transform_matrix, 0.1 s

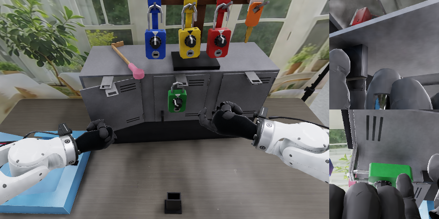R 508 -156 282, 91 17 -38, 2 -93 -38, 31, tips -36 -135 198, -24 -164 196, -16 -120 109, -5 -119 103, 9 -115 89. L 509 205 181, 82 30 -49, 35 -94 0, 7, tips -22 164 174, -13 166 168, -9 140 101, 4 137 77, 16 137 66. Camera 78 -9 697, 73 0 -69, 0 -100 0
right matrix: 0.414 0.017 0.910 0.508 -0.337 -0.926 0.170 -0.156 0.846 -0.377 -0.378 0.282; gripper: 0.031; thumb: -0.036 -0.135 0.198; index: -0.024 -0.164 0.196; middle: -0.016 -0.120 0.109; ring: -0.005 -0.119 0.103; little: 0.009 -0.115 0.089
left matrix: 0.461 0.350 0.816 0.509 0.171 -0.937 0.305 0.205 0.871 -0.001 -0.492 0.181; gripper: 0.007; thumb: -0.022 0.164 0.174; index: -0.013 0.166 0.168; middle: -0.009 0.140 0.101; ring: 0.004 0.137 0.077; little: 0.016 0.137 0.066

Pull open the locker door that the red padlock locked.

right matrix: 0.428 0.031 0.903 0.516 -0.244 -0.959 0.148 -0.184 0.871 -0.283 -0.402 0.262; gripper: 0.029; thumb: -0.037 -0.134 0.198
left matrix: 0.449 0.421 0.788 0.491 0.214 -0.907 0.363 0.189 0.867 0.005 -0.497 0.181; gripper: 0.000
